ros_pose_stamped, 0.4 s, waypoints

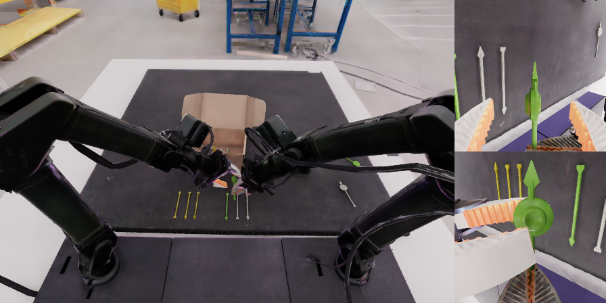R 176 -24 104, 1 68 -73, -4 -73 -68, 2. L 215 -10 104, 15 -72 -68, 0 -68 73, 53. Camera -220 2 629, 72 0 -69, 0 -100 0
right_pose: {position: {x: 0.1763, y: -0.0240, z: 0.1037}, orientation: {x: -0.931, y: 0.021, z: 0.001, w: 0.365}}
right_gripper: {position: 0.0018}
left_pose: {position: {x: 0.2148, y: -0.0095, z: 0.1038}, orientation: {x: 0.915, y: 0.028, z: 0.068, w: 0.397}}
left_gripper: {position: 0.0527}

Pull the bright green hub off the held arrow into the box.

right_pose: {position: {x: 0.1764, y: -0.0248, z: 0.1040}, orientation: {x: -0.931, y: 0.027, z: -0.003, w: 0.363}}
right_gripper: {position: 0.0000}
left_pose: {position: {x: 0.2171, y: -0.0147, z: 0.0987}, orientation: {x: 0.912, y: 0.027, z: 0.069, w: 0.403}}
left_gripper: {position: 0.0538}
